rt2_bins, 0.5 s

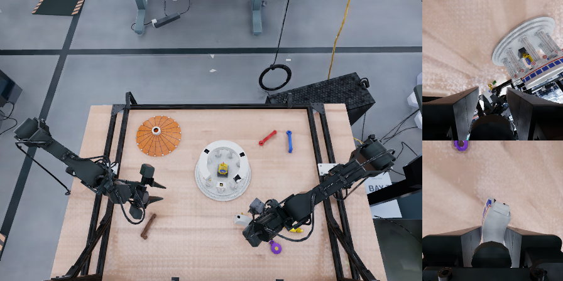R -173 -125 80, -6 44 -90, -67 65 36, 29. L -70 202 145, 5 -78 -63, 87 -27 41, 36. Camera -265 1 1040, 41 3 -91, 1 -100 -2

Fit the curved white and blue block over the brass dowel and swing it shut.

0 126 144 134 153 164 113 255 113 114 125 105 85 115 137
